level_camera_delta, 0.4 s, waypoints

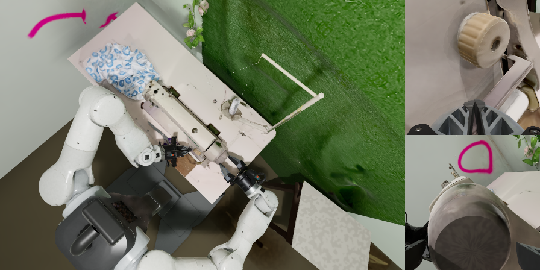R 117 973 57, -68 4 73, 59 62 51, 79. L -63 1041 126, 78 60 16, -1 27 -96, 0. Camera 1133, 1 98 19, 100 -1 0

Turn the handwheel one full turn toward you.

R495497508457503547499 L500500500500500500500
